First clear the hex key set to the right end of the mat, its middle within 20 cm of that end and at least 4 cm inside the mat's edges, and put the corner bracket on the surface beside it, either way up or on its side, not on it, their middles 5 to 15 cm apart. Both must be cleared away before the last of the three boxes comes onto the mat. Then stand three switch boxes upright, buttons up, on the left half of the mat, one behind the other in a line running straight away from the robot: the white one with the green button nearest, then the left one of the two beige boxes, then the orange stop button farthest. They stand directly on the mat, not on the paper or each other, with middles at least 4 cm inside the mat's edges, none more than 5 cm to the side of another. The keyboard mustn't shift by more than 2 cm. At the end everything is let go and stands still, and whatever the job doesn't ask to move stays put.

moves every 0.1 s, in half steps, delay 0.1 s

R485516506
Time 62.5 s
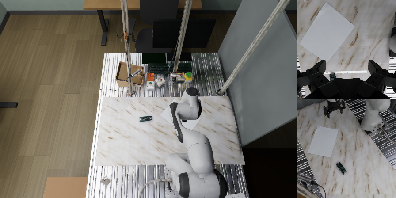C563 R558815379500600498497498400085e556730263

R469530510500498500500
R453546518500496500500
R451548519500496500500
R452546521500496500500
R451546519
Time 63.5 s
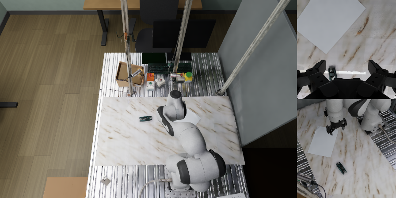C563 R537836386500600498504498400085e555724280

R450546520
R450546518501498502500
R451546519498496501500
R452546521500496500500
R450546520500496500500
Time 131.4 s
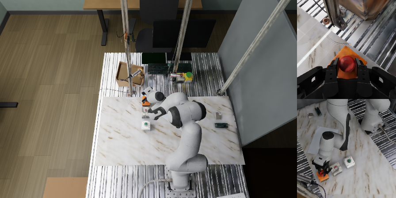C563 R492873443470587539579500561031e550744353

R498502501500500500524
R499500503500500500524
R498500501500500500517
R498500501500500500509
hold
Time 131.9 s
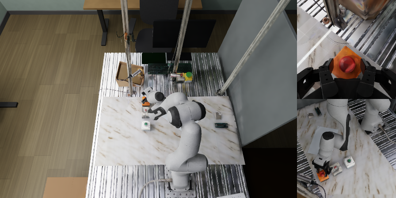C563 R492873443470587539579500561055e550745354

hold
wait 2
R504482495500500500530
R507466492500500500530
R514446483500500500527
R516442480500500500519
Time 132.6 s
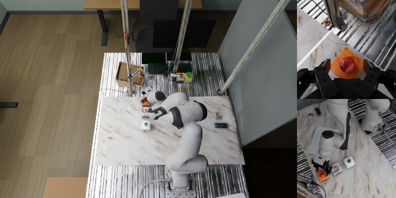C563 R492869442470587540579500561071e552742351

R514444479500500500510
R515444481
R512444480
R514444479
R513454482
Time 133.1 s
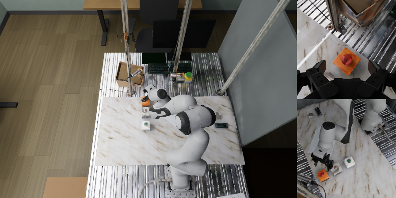C563 R495854439470586540580500561085e559734341

R511464483
R506482490
R503496494
R500502496
hold
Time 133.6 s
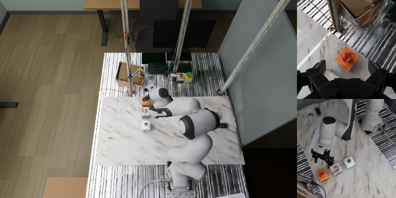C563 R497847436470587540579500561085e562731334

hold
hold
hold
hold
hold
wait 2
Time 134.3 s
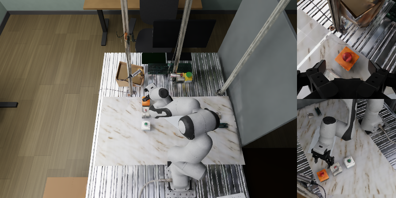C563 R497848436470587540579500561085e562731334

hold
hold
hold
hold
hold
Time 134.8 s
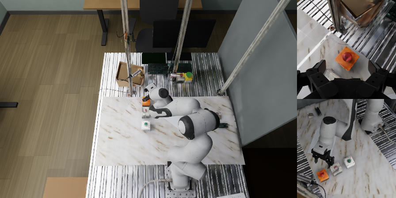C563 R497848436470587540579500561085e562731334

done
